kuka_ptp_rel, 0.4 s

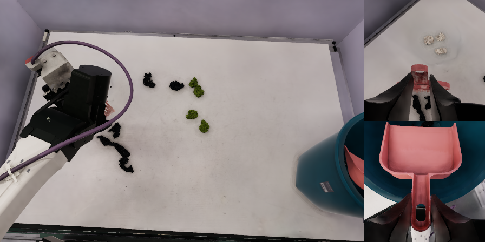R joints -31 65 94 -88 0 -1, 163 -404 311, 46 -27 -85, -51 -86 0, 25. L joints -21 90 75 -35 -53 -43, 399 289 221, 64 62 -45, 70 -72 0, 21. Camera 147 2 763, 34 1 -94, 4 -100 1

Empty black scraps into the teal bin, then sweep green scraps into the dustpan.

R: PTP_REL {A1 -0.70, A2 -9.07, A3 2.17, A4 5.01, A5 -0.66, A6 -0.16}
R: GRIP(0.0)
L: GRIP(0.0)
